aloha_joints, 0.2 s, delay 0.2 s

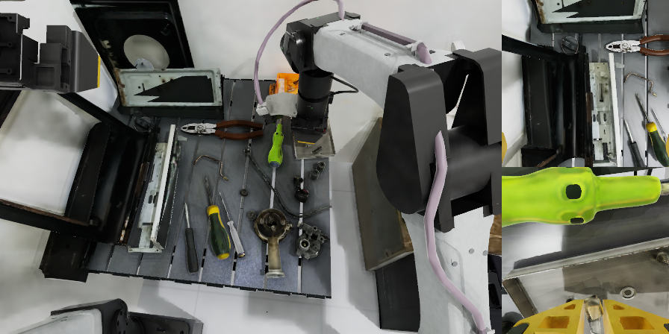R joints 23 137 114 -69 1 -61, 418 -51 26, -3 -2 -100, 100 -9 -3, 9. L joints 14 78 99 -83 6 11, 281 281 322, 48 2 -88, 2 -100 -1, 94. Camera 55 2 558, 46 10 -88, 11 -99 -6
[0.239, 1.359, 1.723, -1.448, 0.108, 0.196, 1.00, 0.409, 2.398, 1.988, -1.197, 0.014, -1.070, 0.10]

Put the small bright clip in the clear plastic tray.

[0.239, 1.359, 1.723, -1.448, 0.108, 0.196, 1.00, 0.365, 2.319, 1.944, -1.150, 0.011, -1.018, 0.05]
